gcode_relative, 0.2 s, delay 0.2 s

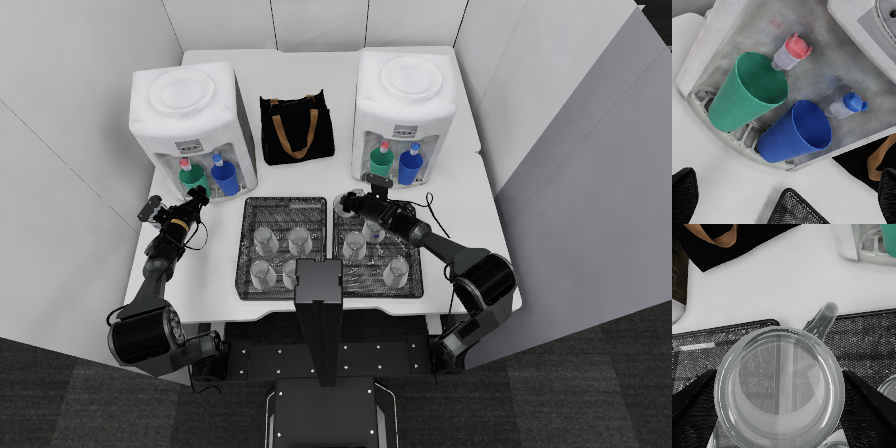R 382 -82 201, 64 33 -69, -1 -90 -44, 60. L 373 368 228, 87 5 -49, 38 -70 61, 99. Camera -162 -4 1091, 47 -2 -88, -3 -100 1

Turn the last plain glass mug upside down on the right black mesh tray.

T1 G91 G1 X16.2 Y-0.4 Z-32.4 A-6.5 B5.0 C1.4 S49.6
T2 G91 G1 X12.7 Y34.7 Z-28.4 A4.9 B7.8 C4.3 S99.6
